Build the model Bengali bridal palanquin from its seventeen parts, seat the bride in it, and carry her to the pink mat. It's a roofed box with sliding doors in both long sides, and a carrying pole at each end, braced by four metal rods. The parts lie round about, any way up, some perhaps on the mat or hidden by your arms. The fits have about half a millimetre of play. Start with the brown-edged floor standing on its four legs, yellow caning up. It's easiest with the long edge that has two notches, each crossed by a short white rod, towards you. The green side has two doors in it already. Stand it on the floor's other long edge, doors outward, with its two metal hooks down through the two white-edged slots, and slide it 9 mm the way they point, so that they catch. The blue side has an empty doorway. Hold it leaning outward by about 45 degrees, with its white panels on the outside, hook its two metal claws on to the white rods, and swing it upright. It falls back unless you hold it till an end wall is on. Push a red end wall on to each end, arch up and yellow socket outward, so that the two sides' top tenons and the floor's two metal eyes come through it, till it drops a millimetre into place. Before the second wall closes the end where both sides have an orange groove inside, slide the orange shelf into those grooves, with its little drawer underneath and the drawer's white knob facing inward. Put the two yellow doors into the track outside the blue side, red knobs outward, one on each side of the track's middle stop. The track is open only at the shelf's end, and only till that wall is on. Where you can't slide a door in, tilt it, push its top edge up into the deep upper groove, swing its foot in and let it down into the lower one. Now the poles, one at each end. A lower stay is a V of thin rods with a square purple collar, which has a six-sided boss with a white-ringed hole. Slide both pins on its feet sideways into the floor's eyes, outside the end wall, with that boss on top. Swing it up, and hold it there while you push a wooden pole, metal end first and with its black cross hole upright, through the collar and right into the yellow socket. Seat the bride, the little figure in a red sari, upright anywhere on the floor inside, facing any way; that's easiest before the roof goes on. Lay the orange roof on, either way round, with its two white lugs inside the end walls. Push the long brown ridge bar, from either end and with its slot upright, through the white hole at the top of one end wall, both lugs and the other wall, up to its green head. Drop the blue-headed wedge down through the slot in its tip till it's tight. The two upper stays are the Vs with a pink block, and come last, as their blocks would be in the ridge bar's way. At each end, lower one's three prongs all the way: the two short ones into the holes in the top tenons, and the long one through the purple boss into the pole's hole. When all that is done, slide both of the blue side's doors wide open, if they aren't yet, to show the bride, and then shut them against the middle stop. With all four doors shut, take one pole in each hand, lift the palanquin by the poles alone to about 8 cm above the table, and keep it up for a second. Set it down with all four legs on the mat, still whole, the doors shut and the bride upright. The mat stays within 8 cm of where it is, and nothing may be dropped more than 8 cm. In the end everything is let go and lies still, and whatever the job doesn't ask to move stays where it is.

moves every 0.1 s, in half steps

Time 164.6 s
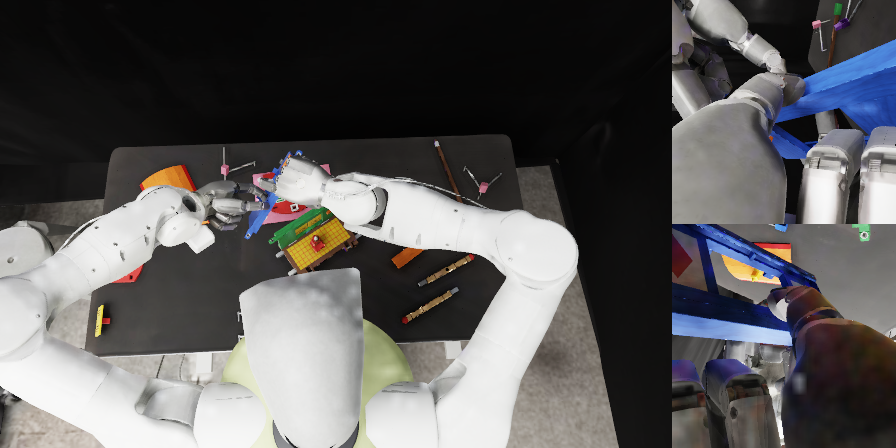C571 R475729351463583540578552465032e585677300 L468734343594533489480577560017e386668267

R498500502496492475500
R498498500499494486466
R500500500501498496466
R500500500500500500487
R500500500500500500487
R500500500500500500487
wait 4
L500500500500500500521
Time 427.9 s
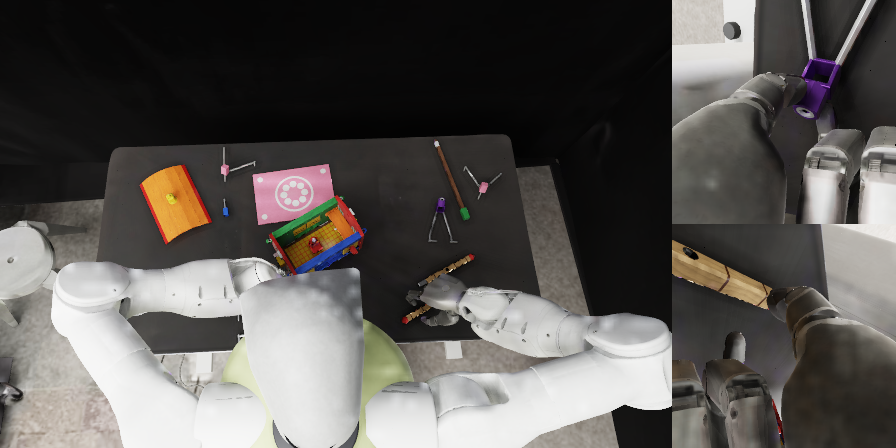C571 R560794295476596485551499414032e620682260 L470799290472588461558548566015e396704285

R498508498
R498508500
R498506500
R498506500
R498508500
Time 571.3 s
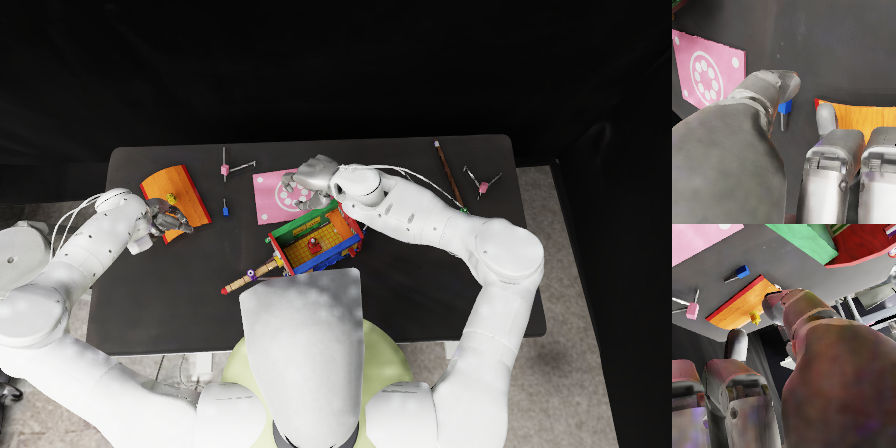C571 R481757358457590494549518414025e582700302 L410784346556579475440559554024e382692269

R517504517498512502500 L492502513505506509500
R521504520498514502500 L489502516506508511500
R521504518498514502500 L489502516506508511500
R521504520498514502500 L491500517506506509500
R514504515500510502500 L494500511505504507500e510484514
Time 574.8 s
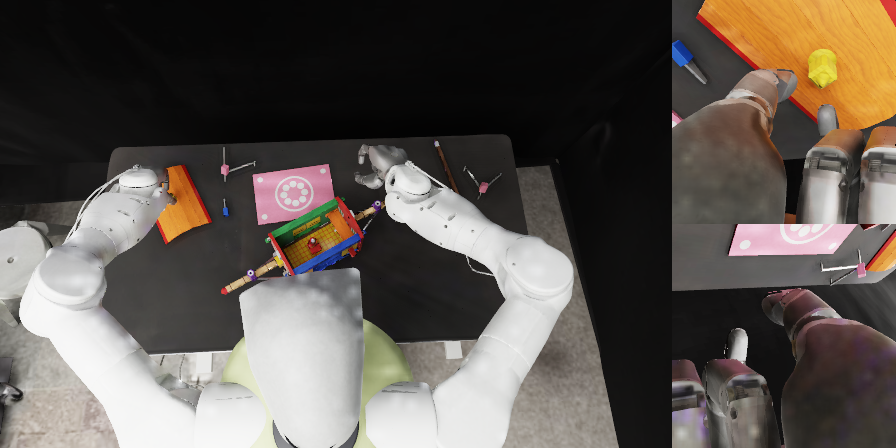C571 R521767381455587519474508404025e595703295 L394786371496600494450503586028e394687285

R527506511500512500500 L492502513505506509500
R521506508500508500500 L492502509503504507500
R521506506498510500500
R523506506498512500500
R525506508500512502500
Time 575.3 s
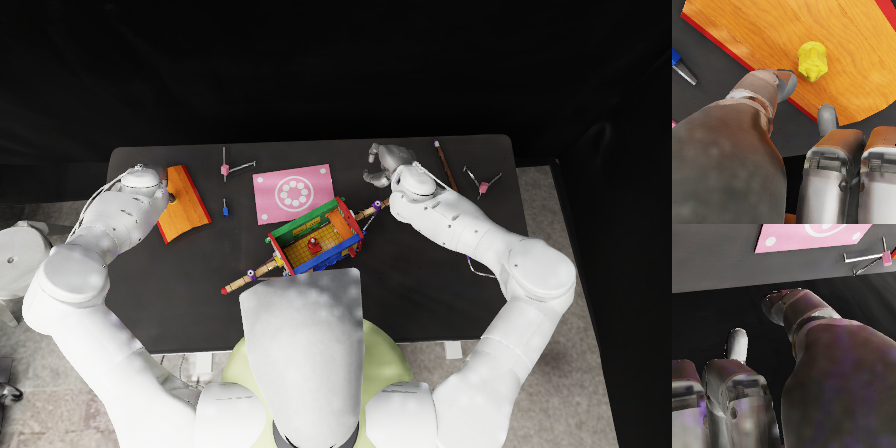C571 R527768383457588523465507407025e596703294 L393786372492600496452499588028e395688285

R527508509500512502500e502488500
R527508507498512500500e500484502
R525506508498510500500
R521506506500508500500
R521506506500510500500
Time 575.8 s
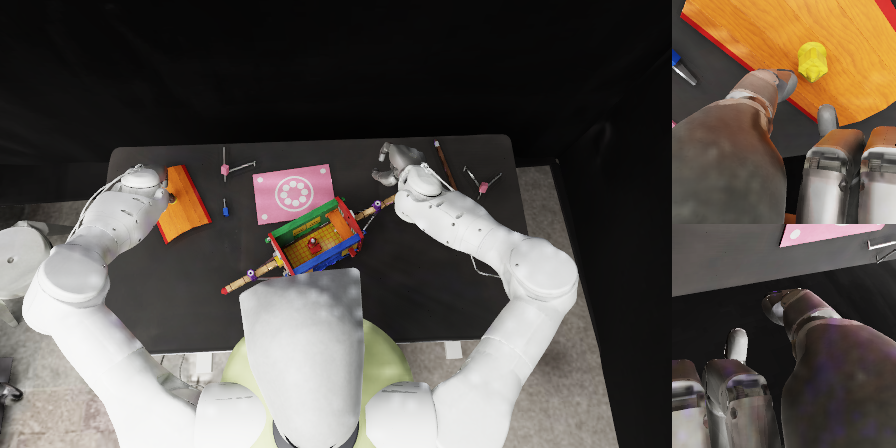C571 R533770385459588526456506410025e597701294 L393786372492600496452499588028e395688285

R525508507498510500500
R528508505498512500500e500486502
R528508505500512500500e497484504
R525506507500510500500
R525508507498510502500
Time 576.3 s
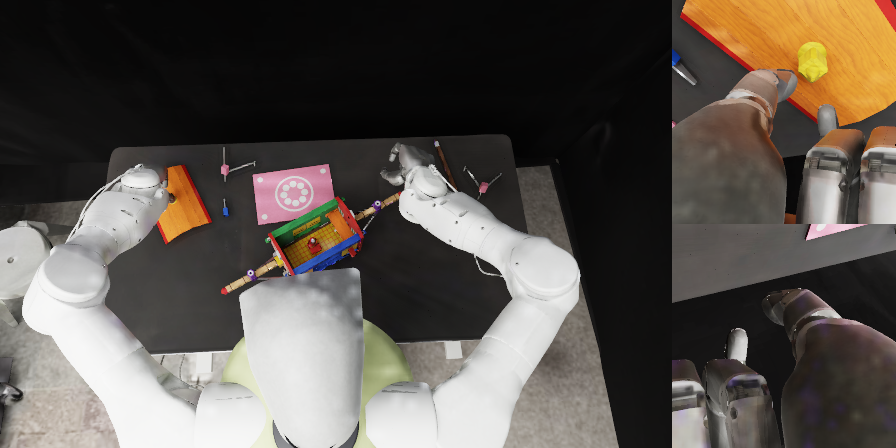C571 R540772387462588528447504415025e597700294 L393786372492600496452499588028e395688285

R521508506498510502500
R522508504500510500500
R526508503500510500500e495484505
R528510503498512500500e495480507
R525506507500512500500
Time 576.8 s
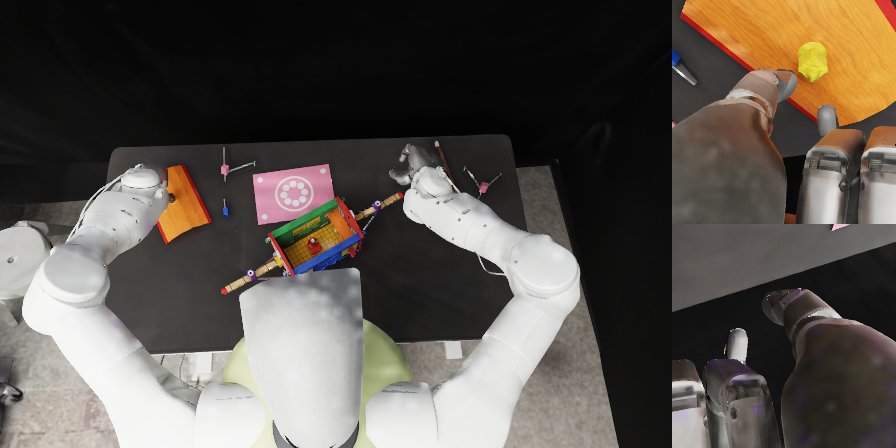C571 R546774388464588531439503421025e596698294 L393786372492600496452499588028e395688285

R526510505500510500500
R526510503498510500500
R522508502498510500500e493486507
R524510502500510500500e492482509
R524508502500510500500
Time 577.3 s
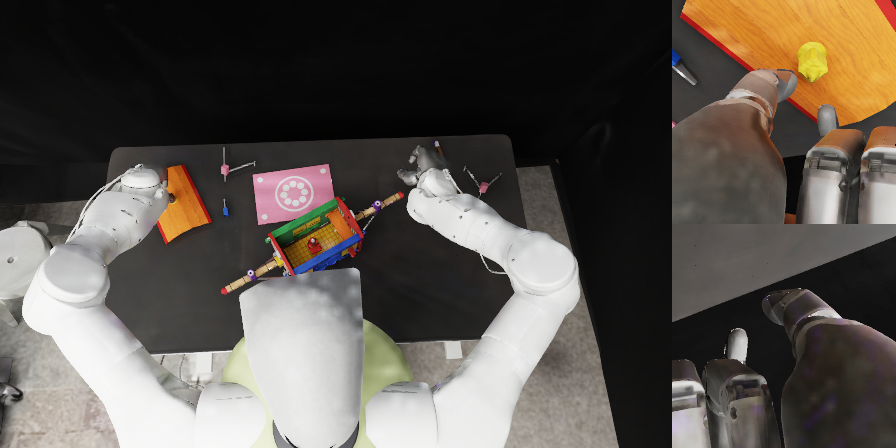C571 R553777388467588533432502427025e596696295 L393786372492600496452499588028e395688285

R526510501498510500500
R526510501498512500500
R526512501500512500500e491488506
R526512501500510500500e488482508
R524508502500508500500
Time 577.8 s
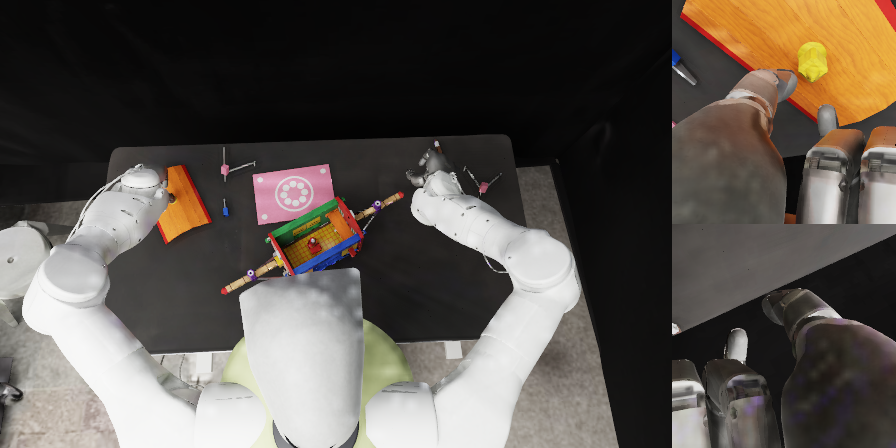C571 R560780389471589535425501434025e595695296 L393786372492600496452499588028e395688285

R524510500498510500500
R525512498498512500500
R525512498500510500500e488488508
R527512499500510500500e486482510
R524508500500510500500
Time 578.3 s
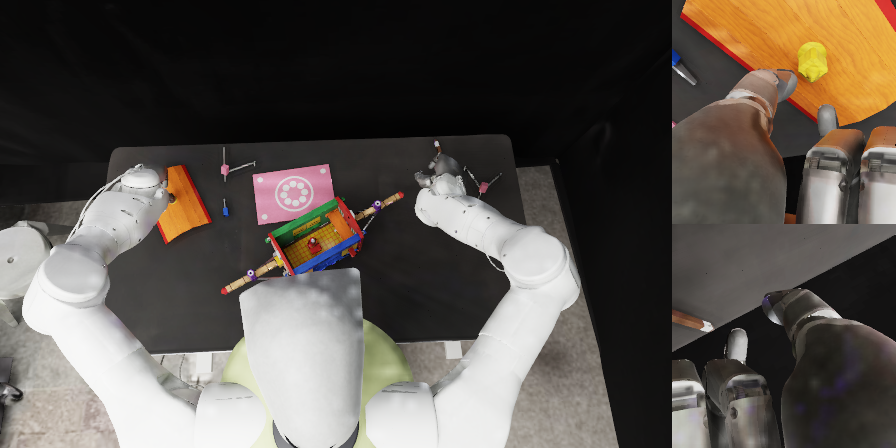C571 R566783388474589537419501442025e593693297 L393786372492600496452499588028e395688285

R525512498498510500500 Le505492505
R527512497498510500500 Le505492505
R519508497500506500500e486486510
R519508497500508500500e482484511
R520508500500508498500
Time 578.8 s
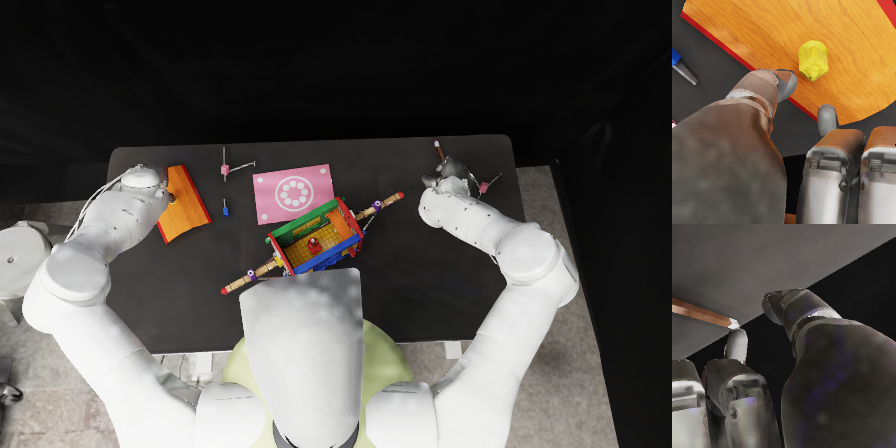C571 R572785388477589538414500448025e591692298 L393786372492600496452499588028e396687286

R525512498498510500500
R525514496498510500500
R525514496498510500500e486494510
R525512496500510500500e482490511
R520508500500508498500
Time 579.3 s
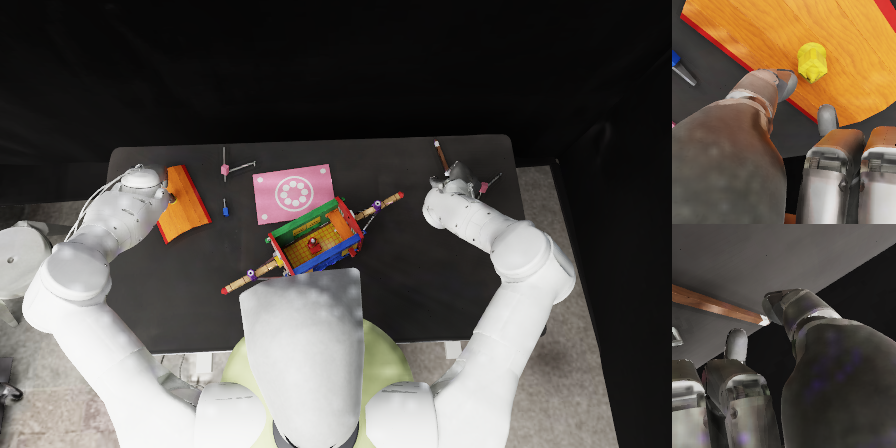C571 R578789387480590539410499456025e589692299 L392786372492600496452499588028e396687286

R519510497498508500500
R519508497500508500500
R519508497500506500500
R517508497500506500500e484494509
R514508499498506500500e479492513
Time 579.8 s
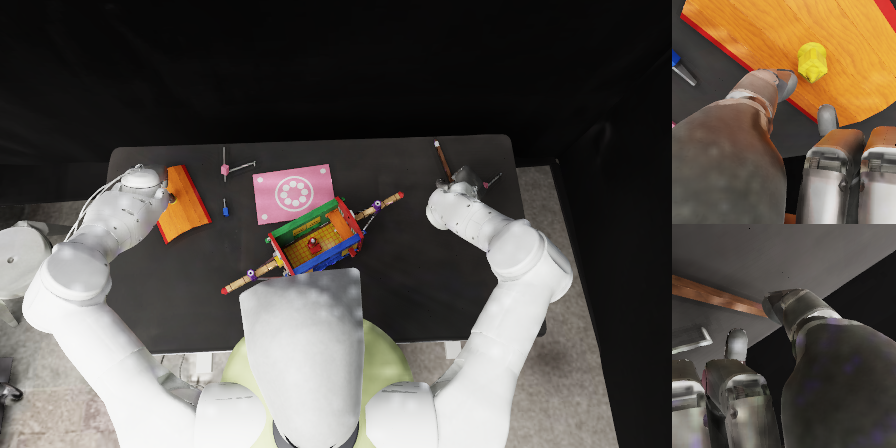C571 R583791386483590539407499462025e588693300 L392786372492600496452499588028e396687286

R512504502500504498500
R511506498500504500500
R511506498500504500500
R510504500500504500500e486496508
R511504498500504500500e482494509
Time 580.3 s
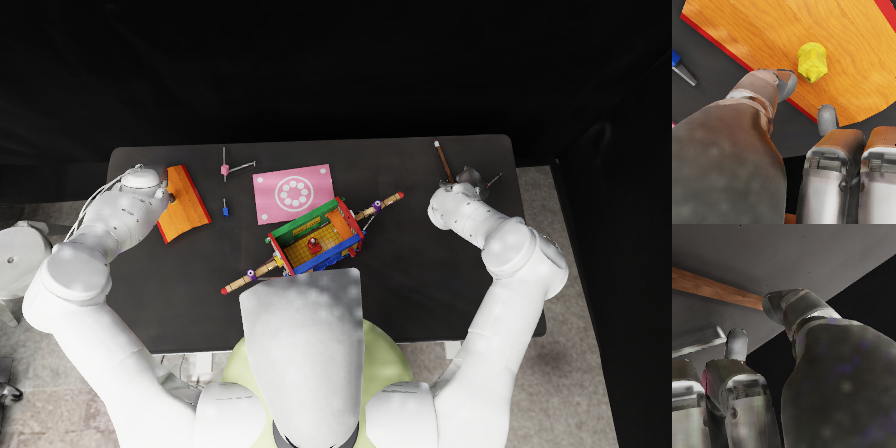C571 R586793386484590540406499466025e586693301 L392786372492600496452499588028e396687286

R506502501500502498500
R508504499500504500500
R508504499
R508502499
R506502499498502500500e487496506
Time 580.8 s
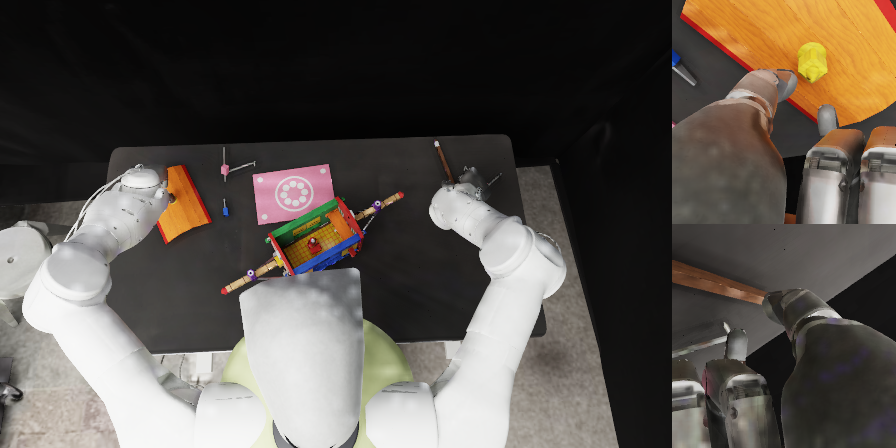C571 R588793386485590540405499468025e585693302 L392786372492600496452499588028e396687286

R506504499e483496507
R504502501500502498500
R504504499
R506504499500504500500
R506502499
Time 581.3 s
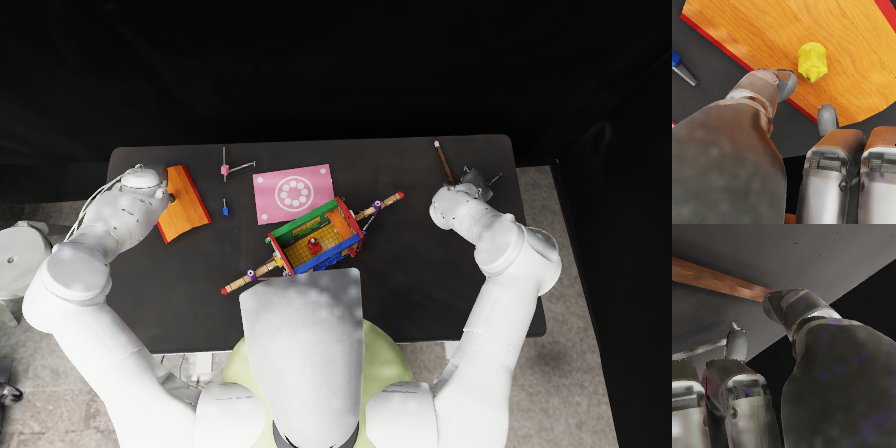C571 R589794385487591540404499471025e583693303 L392786372492600496452499588028e396687286

R506502499
R506502499
Re487496506
Re487496506
hold
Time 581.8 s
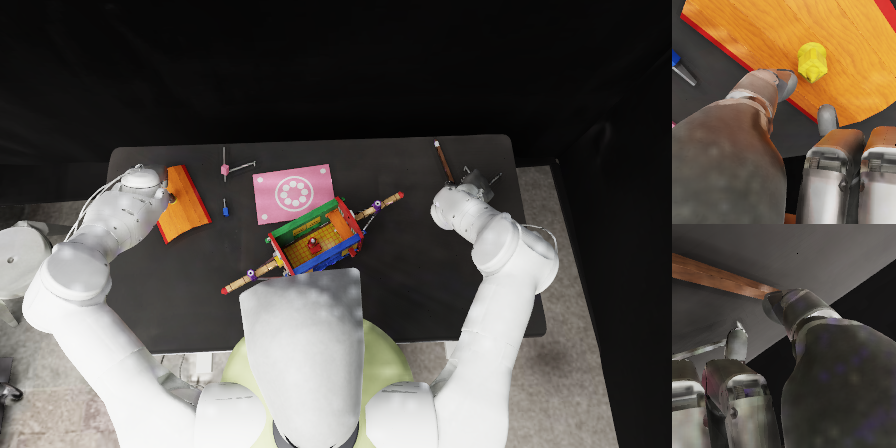C571 R590795385487591540404499471025e581692303 L392786372492600496452499588028e396687286

hold
hold
hold
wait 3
R497508504500502500500 L500508500
R497516508 L500514498
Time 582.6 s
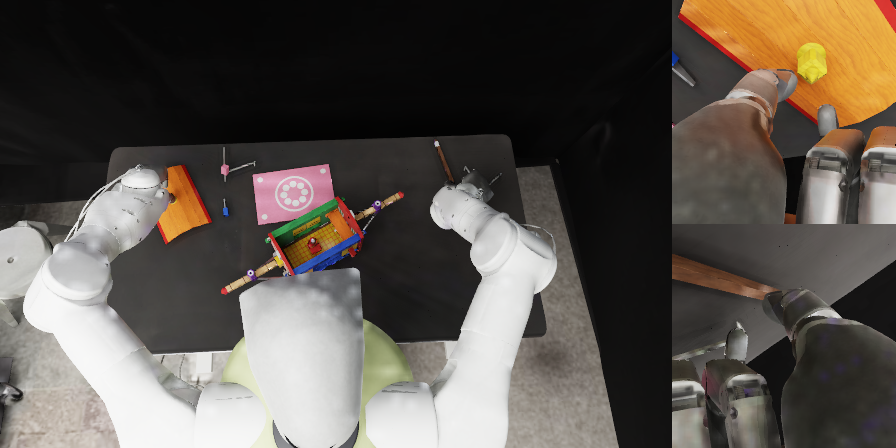C571 R590796386487591540404499472025e581693303 L392787372492600496452499588028e396688286

R495518507498502500500 L500516498502500500500
R495516507 L500514500
R497514506 L498514498
R497512504 L498514498
R497510504 L498514498500498502500
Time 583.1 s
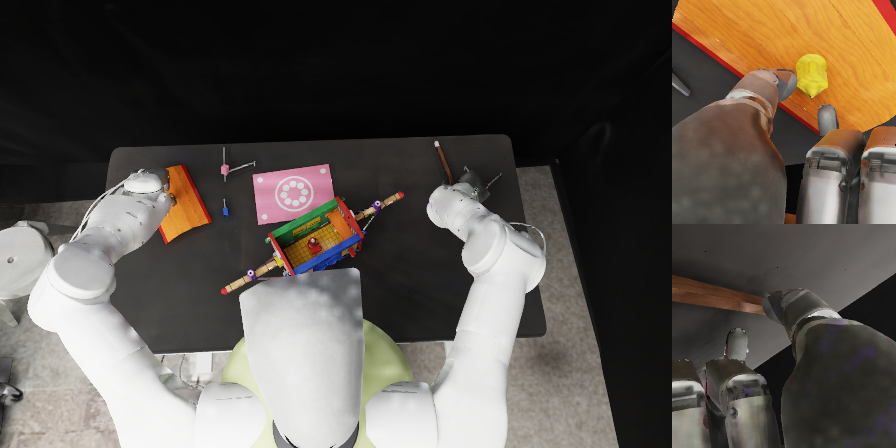C571 R589799388488591540404499472025e578698304 L392791372491600497452498587028e397690287

R497510504e483506505 L500512500
R497508504498500502500e483504505 L500510500
R497504504 L500506498
R500506502 L500506498
R500508500 L500506500
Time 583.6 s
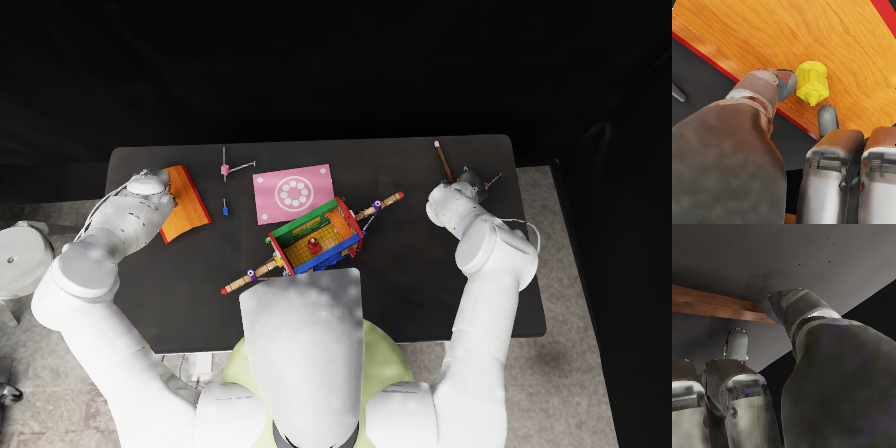C571 R589801388487591539404498472025e576700305 L392793372491600497451498587028e397691287

R500508502 L500506500
R500506502 L500506500
R498506502 L500508500
R498506502 L500506500
R498504500500500500487 L500506498
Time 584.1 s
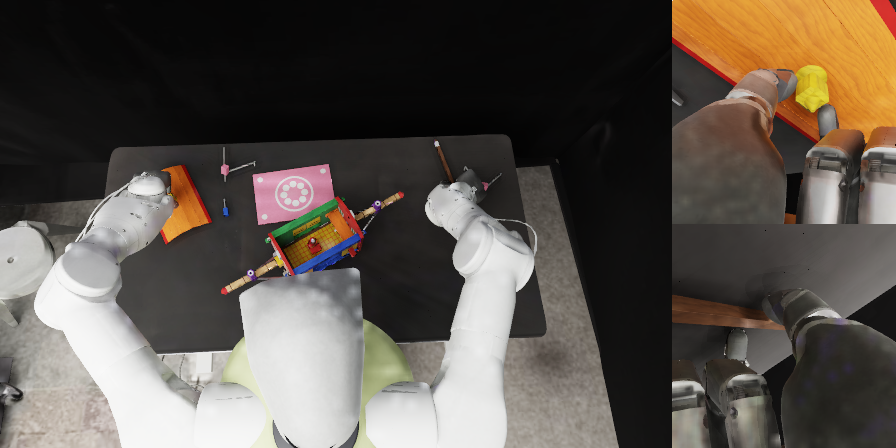C571 R589803389487591539404498472022e575701305 L392794372491600497451498587028e398692288

R500502500500500500487 L500508500
R500500500500500500495 L498508500
Re489498504 L500508500
Re487498504 L500506500
R500500502 L500504498
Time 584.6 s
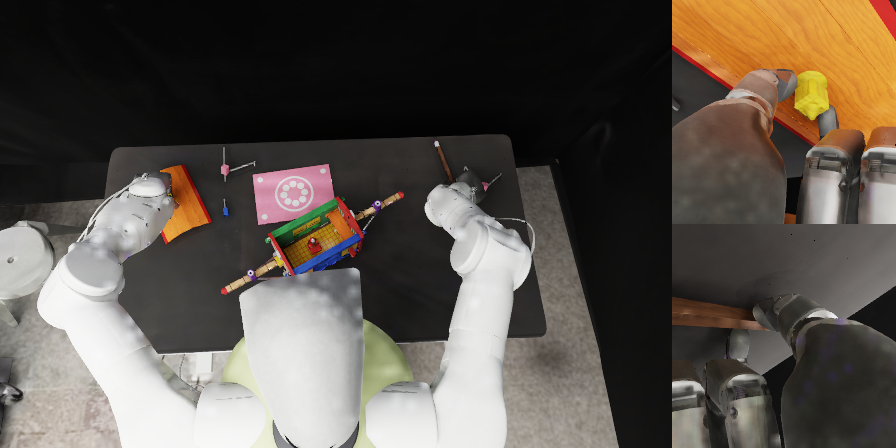C571 R588803389487591539404498472013e574701306 L392796372491600497451498587028e398693288

R502502500
R502502498500500500487 L500502500502500500470
R500500500500500500487 L500500500502500500470
L498500498500500500486
L498500498500500500486
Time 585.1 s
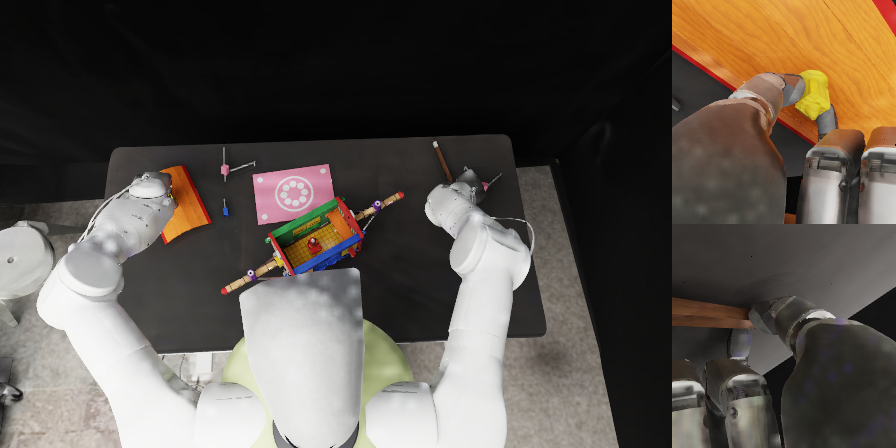C571 R589803389487591539404498472007e574701306 L392796372491600498451497587017e398693288

L500502500500500500486
hold
hold
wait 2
R500476500 L500474500
R498452500 L500450498
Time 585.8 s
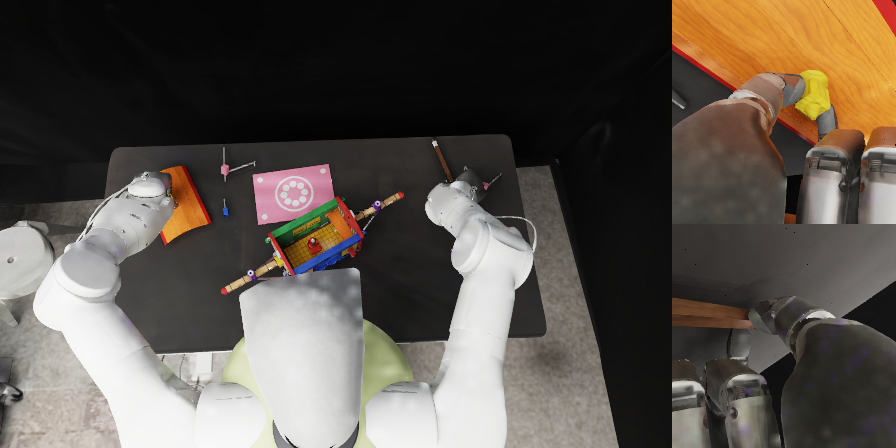C571 R588800389487591538404498472007e574699306 L392793371491600497451498587017e397691287

R498460502502502502496 L506456503502504500490
R496480501501504508496 L516474503502506500490
R494488499500504510496 L522480504502506500490
R494486499501504508496 L520480503502506500490
R492486499501504508496 L520480503502508500490
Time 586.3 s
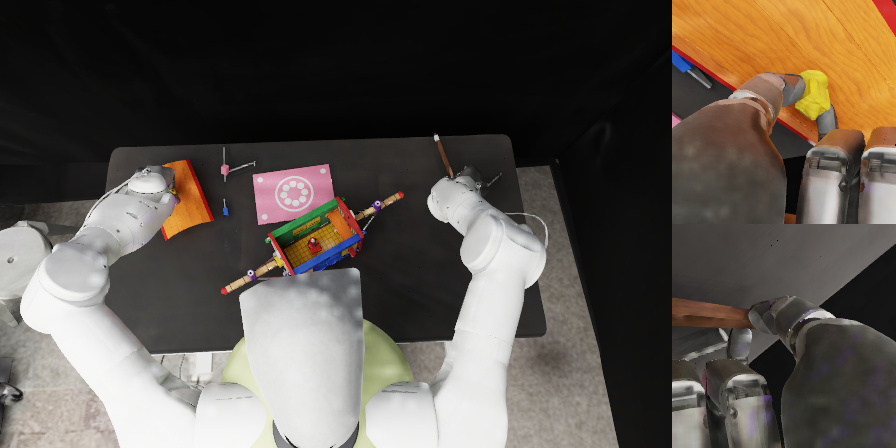C571 R586794389482590539404492475007e577692305 L397786372491600499456497590017e396686286

R492488499500504510496 L520480503502508500490
R494488499500504510496 L520482503502506498490
R494490499501504508496 L520482503502506498490
R492490499501504508496 L522482504502508500490
R492490499501502508496 L522482504502508500490
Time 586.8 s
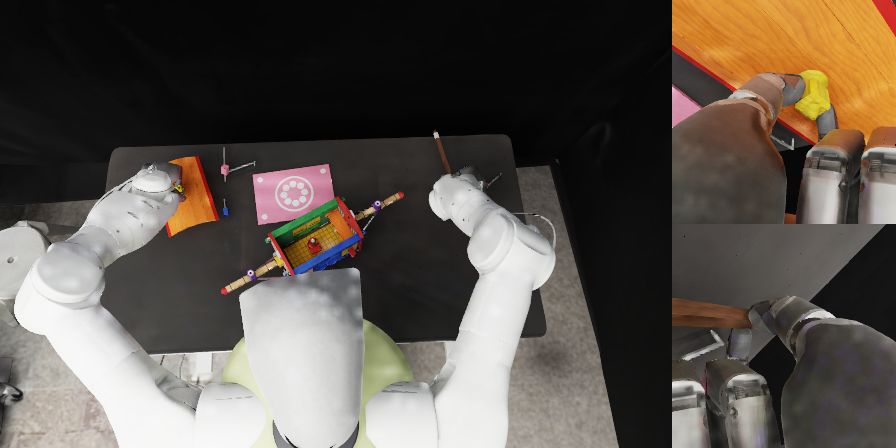C571 R584791388476588540404484478007e579689304 L403782372492600501462496593017e395683285

R494490499501502508496 L522484504502508498490
R494492499498504510496e498490500 L524484504502508498490
R494492499498504510496e498490500 L524482502502508500490
R492490501501502508496 L524482504502508500490
R494492499501504508496 L518484503502506500490
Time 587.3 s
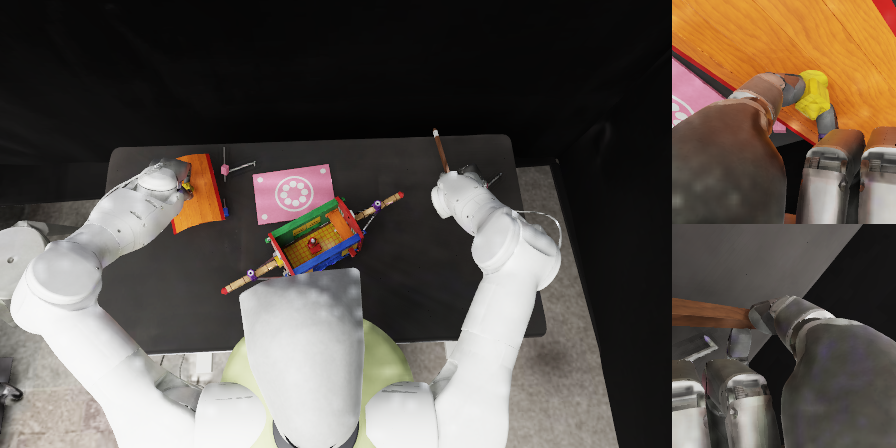C571 R583789388470586541405475481007e580687303 L409778372493600503469495595017e396680284

R494492499501504508496 L520484503502506498490
R494492499501502508496 L522484504502508498490
R492492499501502508496 L524484504502508500490
R492490499501504508496 L524482504504508501490
R492490499501504508496 L522482504504508499490
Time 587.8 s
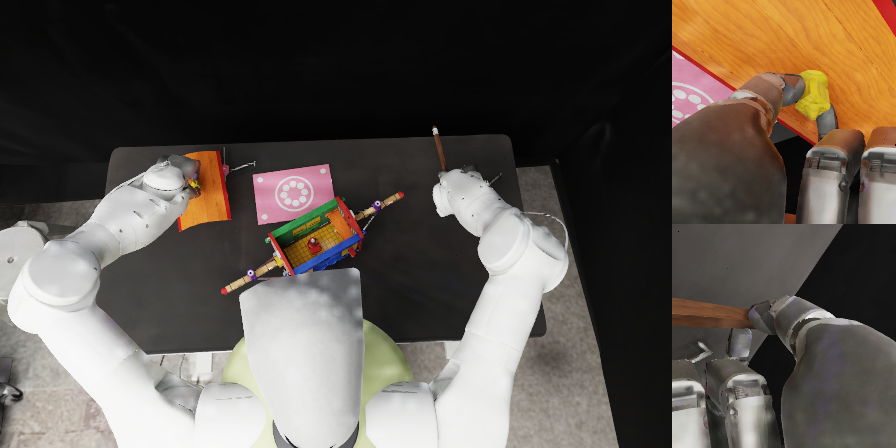C571 R581786388464583542407468483007e582685302 L415774373494600505476494597017e396678284

R494492499500504510496 L522482504502508498490
R494492499500504510496 L524482504502508500490
R494492499499502508496 L522484504502506500490
R494492499499502508496 L520486503502506498490
R494492499501504508496 L522484504502508498490
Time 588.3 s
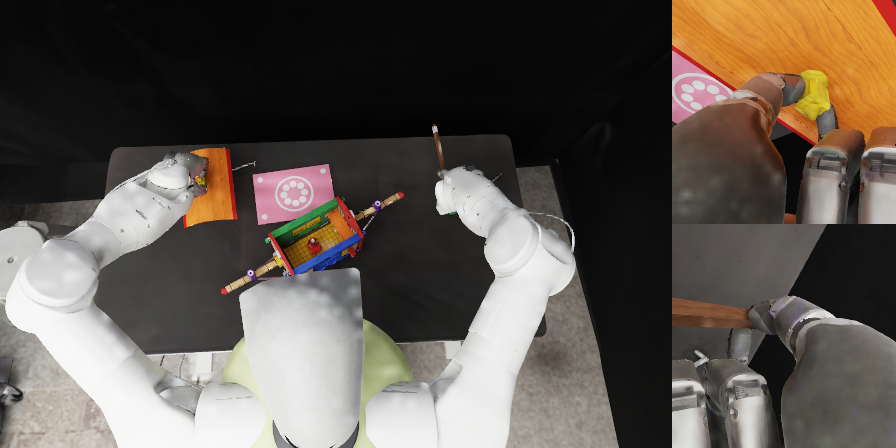C571 R579784388459580543409461486007e584684301 L421771373495600507482493598017e396676284

R492492499501504508496 L524482504502508500490
R492490499501504508496 L524482502502508500490
R494490499501504508496 L524482502502508498490
R494492499501504508496 L524482504502508498490
R492492499500504510496 L524484504504508501490
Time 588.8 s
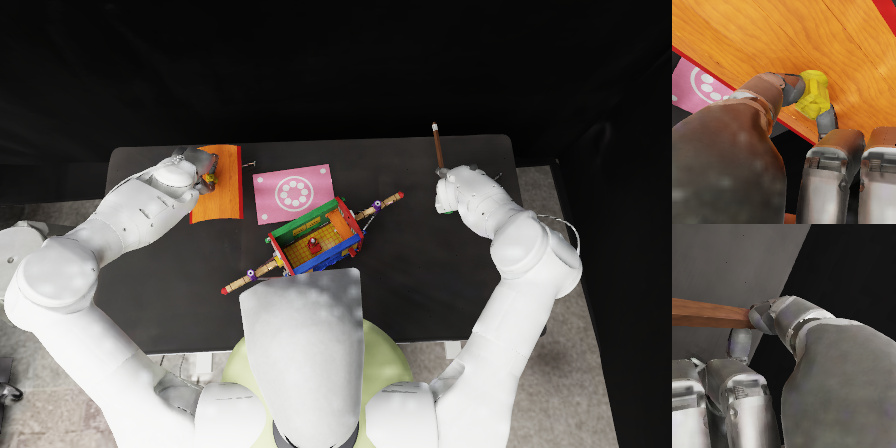C571 R577782387454577545412454489007e587683300 L428767373497600508490491599017e397674284

R494492499501502508496 L520486503502506500490
R494492499499502508496 L520484503502506498490
R492490499499504508496 L522484502502508498490
R492490499501504508496 L524484502502510500490
R494492499501504508496 L524482502502510500490
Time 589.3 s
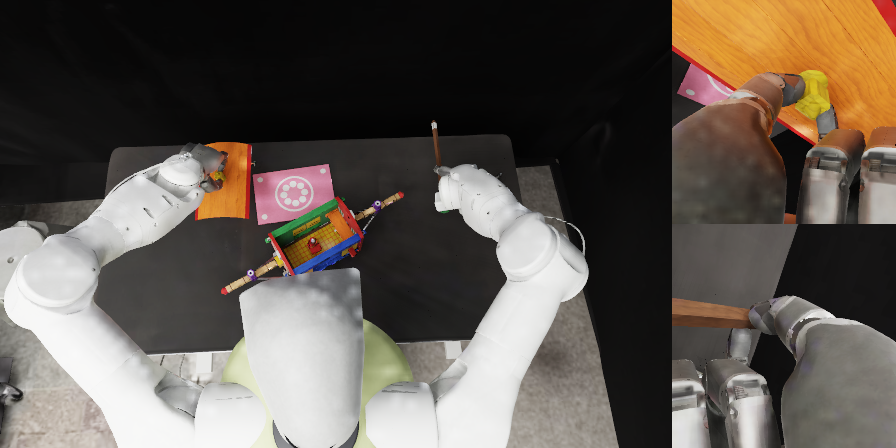C571 R575779387450573546416447492007e589682298 L433763373498599510497490599017e398672284

R494492499500504510496 L524482502502508498490
R494490499500504510496 L524484502502508498490
R494490499501502508496 L524484500502508500490
R494492499501502508496 L522484502502508500490
R494492499501504508496 L522486502502508500490
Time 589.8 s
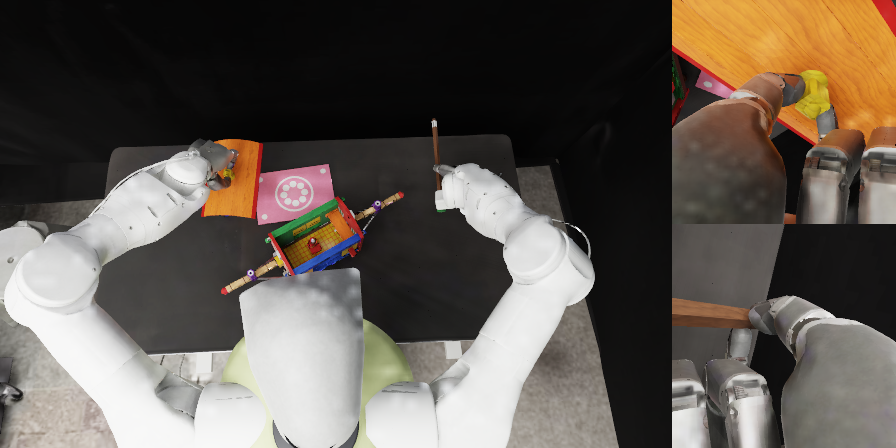C571 R573777387445568548420440494007e591681297 L440759373499599511504489599017e399670284

R492492499501504508496e500494500 L522486500502508500490
R492492501501504508496e500494500 L525484498502510498490
R492492501499502508496 L525484498502510498490
R494490499499502508496 L524484500502508500490
R494490499501504508496 L524484500502508500490
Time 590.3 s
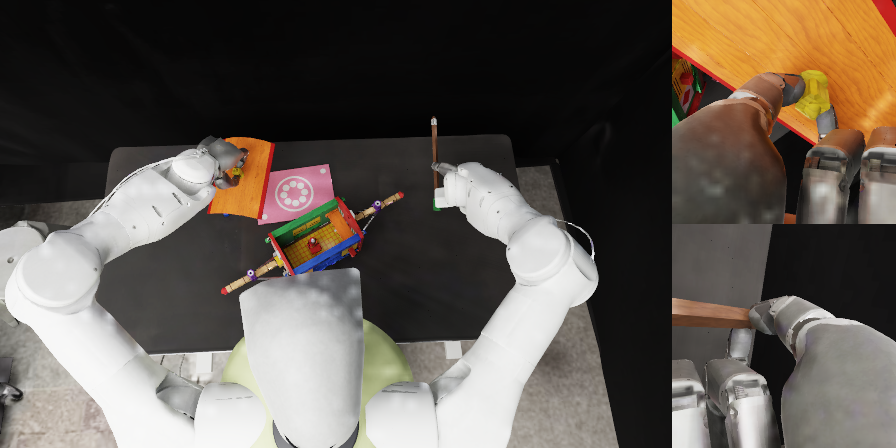C571 R571775387441564550425434496007e592680296 L446756373501599512512488598017e400669285

R492492499500504510496 L525486498502510500490
R494492499501502508496 L522488500502508500490
R494492499501502508496 L523488498502508500490
R492490499500504510496 L523486494502510500490
R492490499500504510496 L525486494502512500490
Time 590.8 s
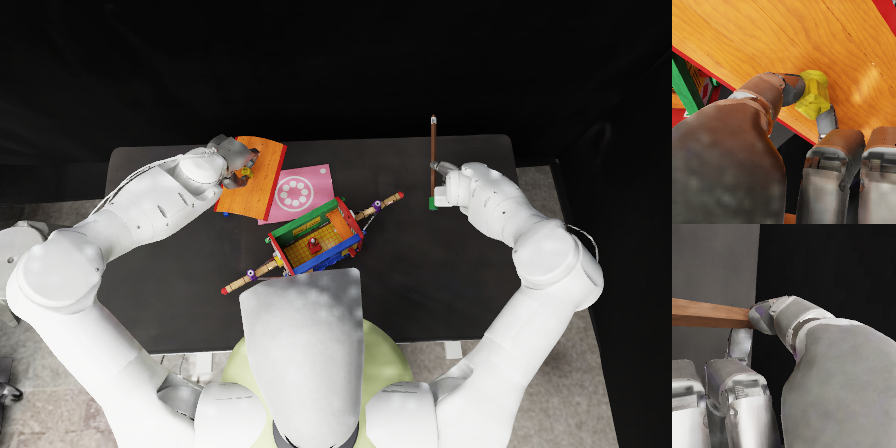C571 R569772387438559552431428498007e594680295 L452753371502599513521487597017e402667285

R492490499500504510496 L525486496502512500490
R492490499500504510496 L525486496502510500490
R492490499501504508496 L525488494502510500490
R492490499501504508496 L525488494502510500490
R496494499499502506496 L514490499502506498490
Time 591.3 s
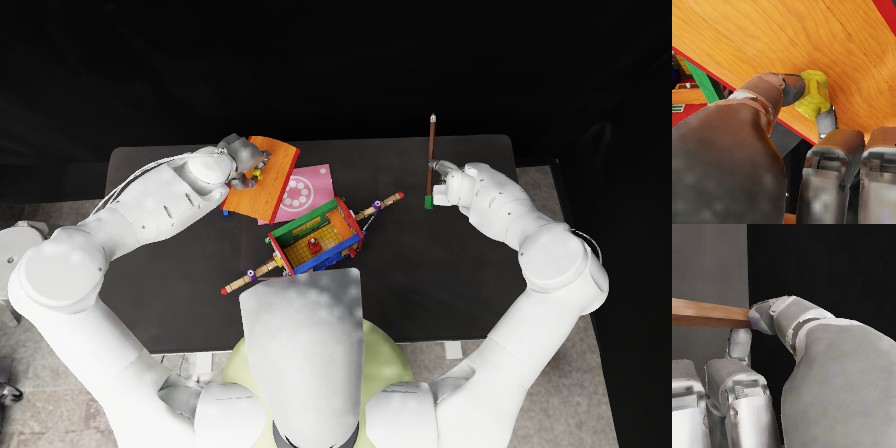C571 R567770386435553554436423500007e596680293 L458750370502599514529486595017e403666285

R496494499499502506496 L515492497500508500490
R492490499500504510496 L522492492500510500490e512488502
R492490499500504510496 L524490490502510500490
R492490499500504510496 L524490490502512502490
R490490498500504510496 L524490490502512502490
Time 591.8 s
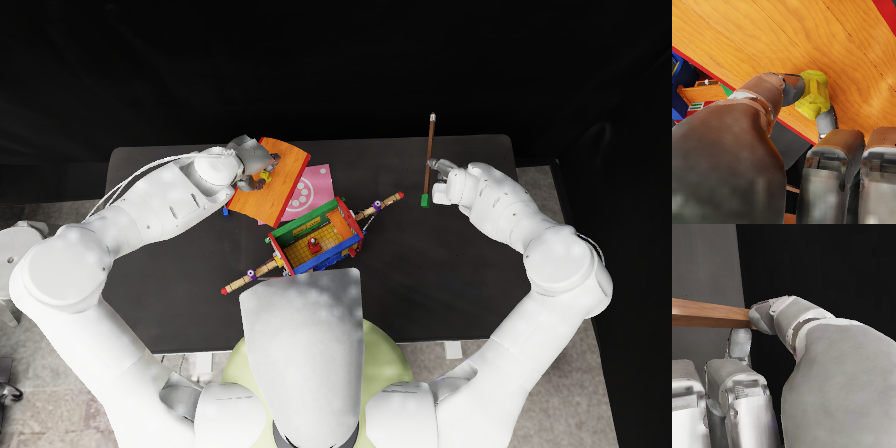C571 R565768386432548556444417502007e597680292 L464748367503599514539486591017e405663286

R492488501500504510496 L524490490502512500490
R494490501501504508496 L519492493500508500490
R494492499500504510496 L518494491500508500490
R492490499500504510496 L521496485500512502490
R490490498500504510496 L523494484502512502490
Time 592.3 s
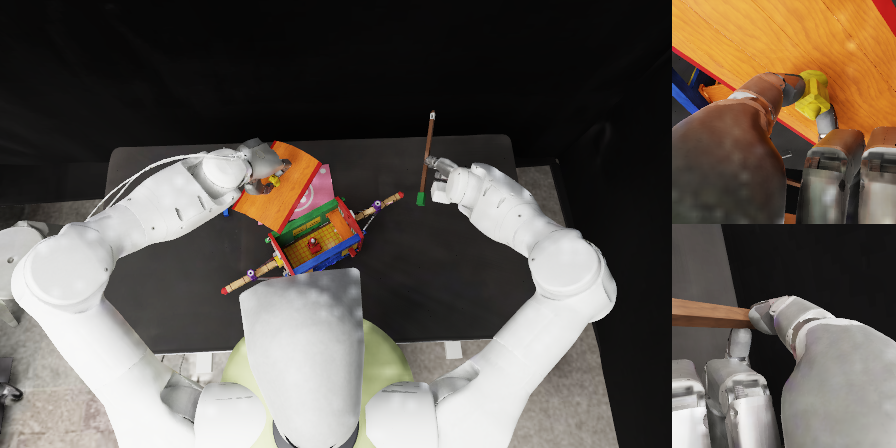C571 R563765386430541559452413504007e599680290 L470747363504599513547487587017e407662286

R490488498500504512496 L523494484502512502490
R492488499500504512496 L521494485500512502490
R492490499500504510496 L521496485500512500490
R494494499499502506496 L514496492502508500490
R494494499499502508496 L514498490502508502490
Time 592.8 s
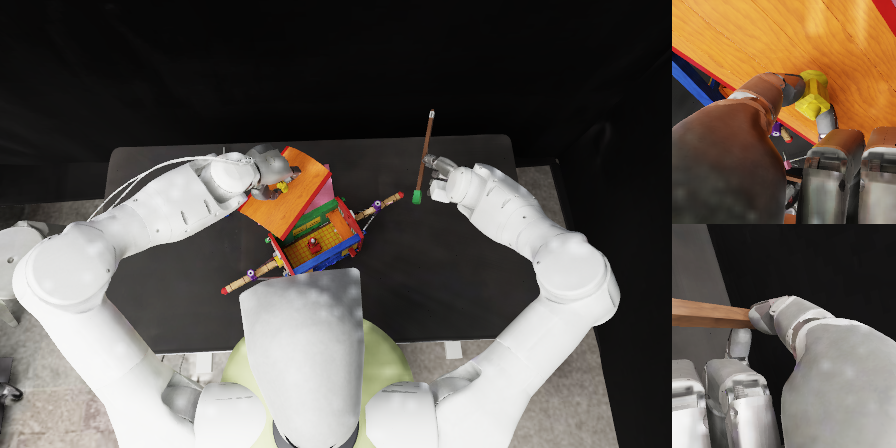C571 R561763386429536560459409505007e601681289 L474747360504599513555487583017e408661286

R492490499500504510496 L517498483500510502490
R492490497500504510496 L518500481500512502490
R492490499500504510496 L518500481500512502490
R490488498500504512496 L520498481500512502490
R490488498500504512496 L520498481500512502490
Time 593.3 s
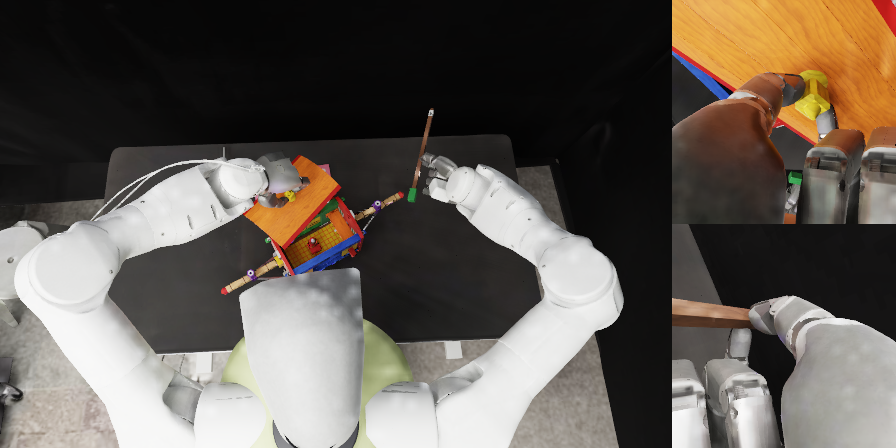C571 R559759385428527563470405507007e603681288 L479747354502599511564490576017e410659286

R494494499501502506496 L512498490502508502490
R494494499501502506496 L512500488502508502490
R492490499500504510496 L517500483500510502490
R492488499500506512496 L518500481500512502490
R492490499500504510496 L518500481500512502490
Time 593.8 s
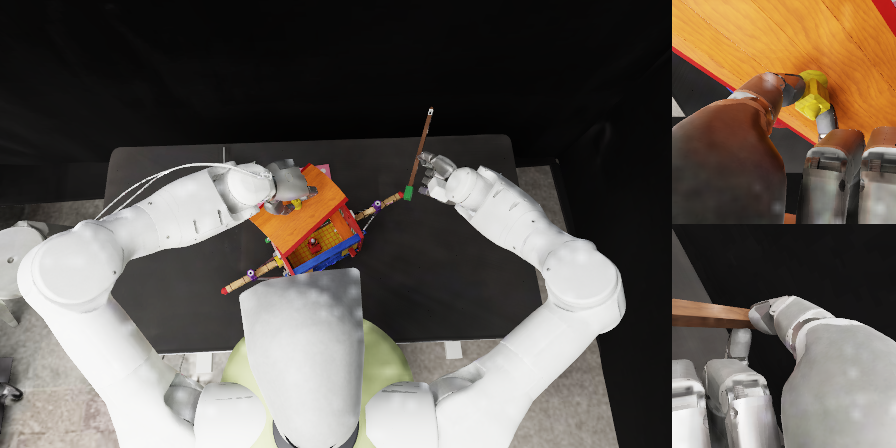C571 R557757385428522566477403507007e604682286 L483747350501599511570491570017e411658287

R492490499500504510496 L520500481500512502490
R490488498500504512496 L520500481500512502490
R494492499501502508496 L512500488500506502490
R494494499501502506496 L510500488502506502490
R492492499501504508496 L513500484502510502490
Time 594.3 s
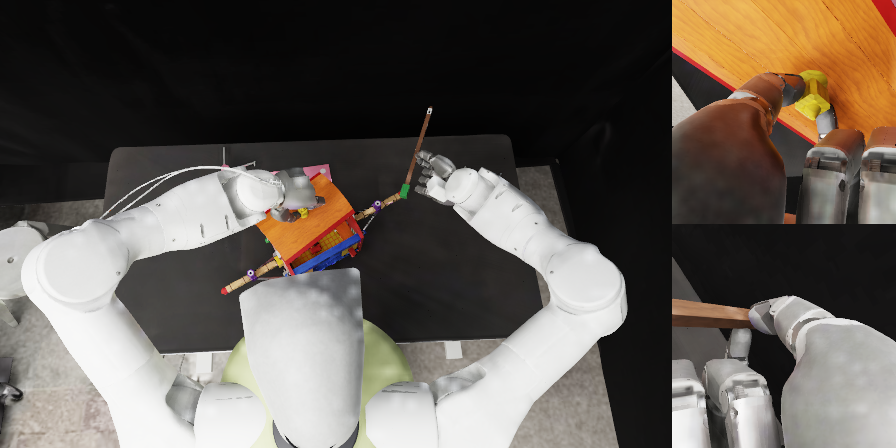C571 R555754385428515568486401507007e605683285 L487748344500600510577494563017e413657287

R492492499501504508496 L515500484500510502490
R494492499499502508496 L515500486500508502490
R494492499499502508496 L512502488500508500490
R496494499501502506496 L510502490500508500490
R496494499501502506496 L510500490500506502490
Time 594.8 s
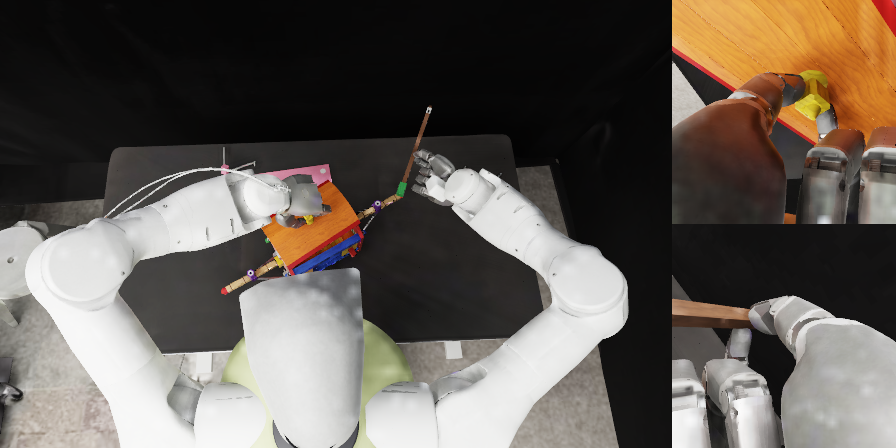C571 R553752385429510570493401507007e606683284 L490749340499600509582495558017e415657288

R496494499499502506496 L510500490500506502490
R496496499499502504496 L510500492
R496496499499502504496 L507500493500504500490
L505500497
L504502499502502500490
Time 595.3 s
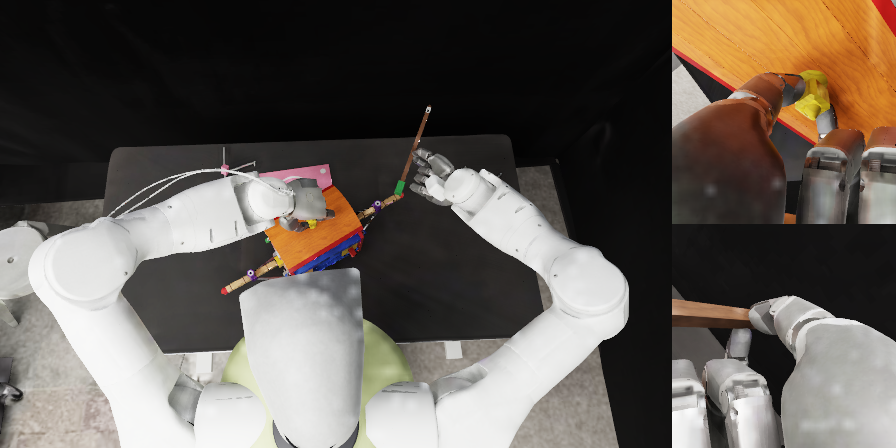C571 R553751384430508571497400508007e606683284 L492749338499600509584496555017e416657288

L504504499
L502506498500502500490
L502506500
L502506500
L502506498
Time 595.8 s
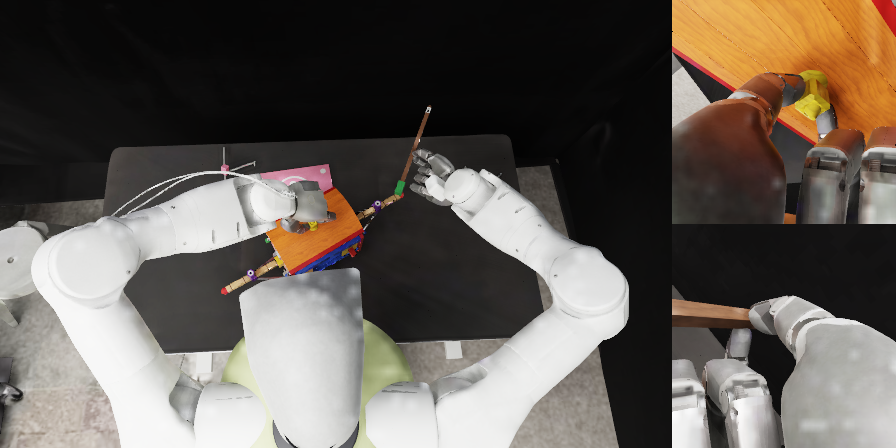C571 R553751384430508571497400508007e606683284 L492751338499600509584496554017e416657289

L502506498502502500490
L502506500
L502506500
L502506500
L504506501500502500490
